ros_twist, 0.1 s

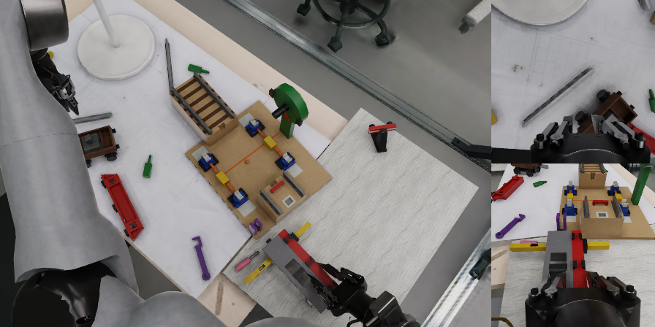R 294 13 53, 11 76 -64, 99 -15 0, 30. L 218 676 93, -9 -26 -96, 25 -94 23, 28. Camera 91 35 1016, 29 24 -93, 64 -77 0

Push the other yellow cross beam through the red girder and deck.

right_twist: {linear: {x: 0.000, y: 0.000, z: 0.000}, angular: {x: 0.00, y: 0.00, z: 0.00}}
right_gripper: {position: 0.019}
left_twist: {linear: {x: -0.099, y: 0.259, z: 0.019}, angular: {x: 0.44, y: -0.10, z: 0.66}}
left_gripper: {position: 0.028}
